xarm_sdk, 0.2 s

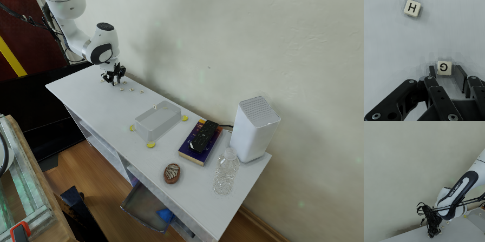R 560 346 15, 3 34 -94, 100 -6 1, 33. Camera 191 -573 577, 50 51 -70, 70 -72 -3
arm.set_servo_cartesian([560.5, 345.9, 15.3, 179.6, -19.8, 86.8])
arm.set_gripper_position(318)

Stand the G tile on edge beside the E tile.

arm.set_servo_cartesian([559.8, 343.9, 16.2, 180.3, -19.9, 85.9])
